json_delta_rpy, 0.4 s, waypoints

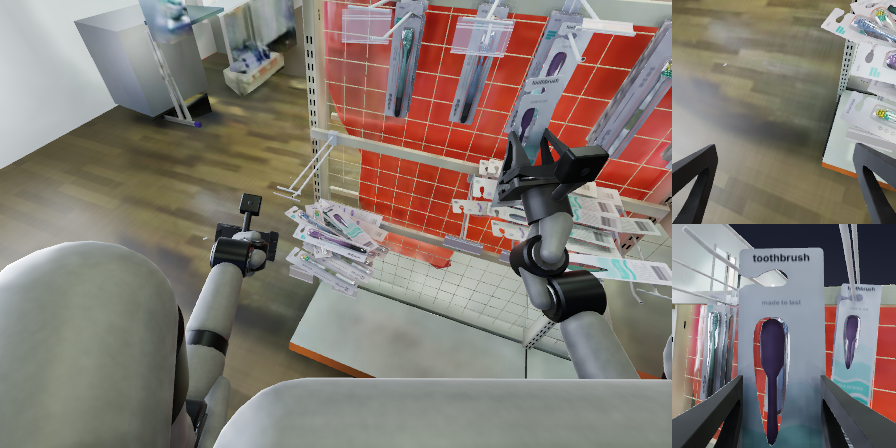R 516 -235 1029, 88 7 47, 3 -100 9, 46. L 598 272 695, 75 12 -66, -3 -98 -21, 89. Base. Camera 62 60 1305, 69 0 -72, 1 -100 0

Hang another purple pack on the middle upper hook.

{"right": {"position": {"x": -18.1, "y": -19.5, "z": 15.1}, "rotation": {"roll": 5.8, "pitch": -2.3, "yaw": -4.2}, "grip": 0.46}, "left": {"position": {"x": -0.1, "y": 0.0, "z": -0.3}}}
